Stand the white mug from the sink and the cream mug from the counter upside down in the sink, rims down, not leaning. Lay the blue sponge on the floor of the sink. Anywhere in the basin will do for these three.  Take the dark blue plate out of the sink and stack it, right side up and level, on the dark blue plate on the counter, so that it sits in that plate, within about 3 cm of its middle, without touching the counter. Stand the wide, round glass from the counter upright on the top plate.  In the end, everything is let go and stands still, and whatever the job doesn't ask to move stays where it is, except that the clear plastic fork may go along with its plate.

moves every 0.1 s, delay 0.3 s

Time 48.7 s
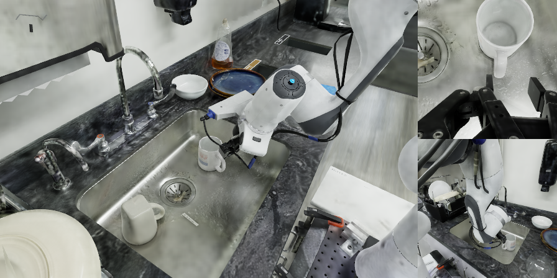C540 R521640401476590536579496561045e602496358

R496500494
R496499495
R496499496
R497499498
R498499499
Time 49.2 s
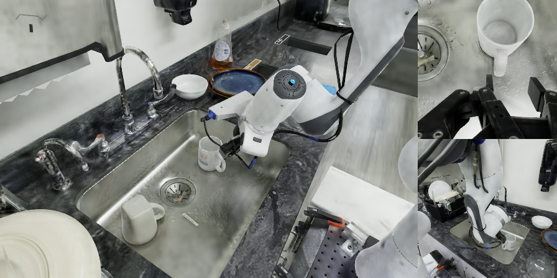C540 R521640400476590536579497562045e602496358

hold
hold
hold
hold
R498503502
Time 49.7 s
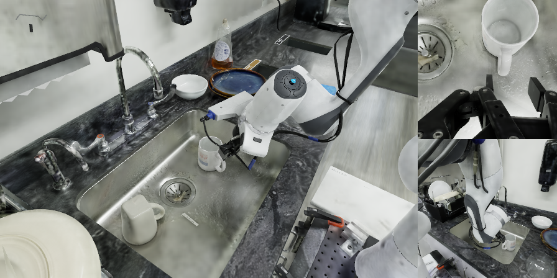C540 R520640399475590535578498562045e602497359

R497506504
R494515508
R491523513
R488529515
R486533514
R485534512498502502500
R486533511498503502500
R487528510498503502500
R489523508499503502500
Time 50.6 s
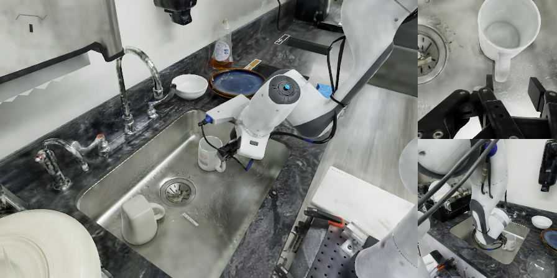C540 R519645402476590536577495564045e602501363

R491517506499502502500
R493512505
R495509504
R495508504
R496508504500502501460
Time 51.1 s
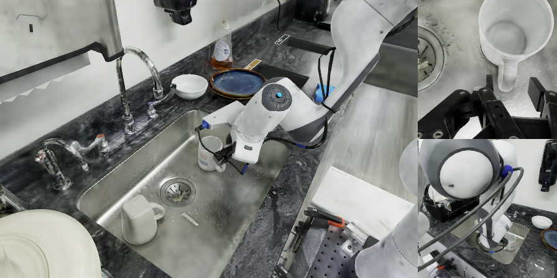C540 R517651404475590535577497563045e602507371

R496508503500502501460
R496507502500502501460
R497506501500502500468
R498503501500501500477
R499501501500501500484
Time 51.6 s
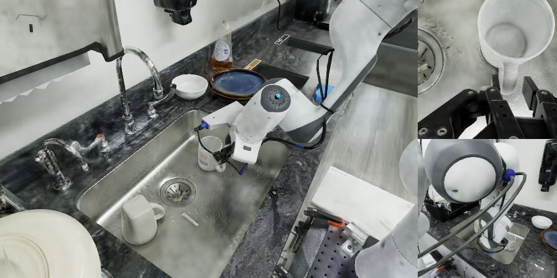C540 R516653405475590535578497563023e603509372

R500500500500500500484
R500500500500500500484
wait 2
R500497500
R500494500
R499485497496501499490
R498476495492503497490
R497470492487504495490
R498468491488503495490
